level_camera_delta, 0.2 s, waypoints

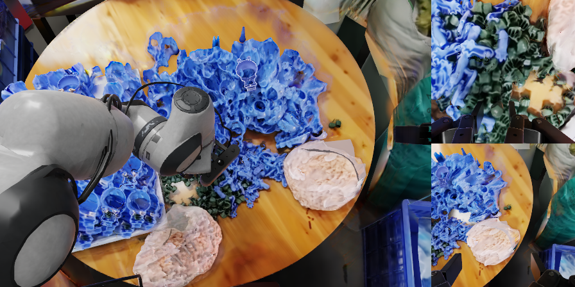R 366 555 295, -3 88 48, 100 2 4, 88. L -44 912 372, 0 100 0, -68 0 -73, 36. Camera 965, 0 90 44, 100 0 0

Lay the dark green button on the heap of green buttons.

L499458501500500500499
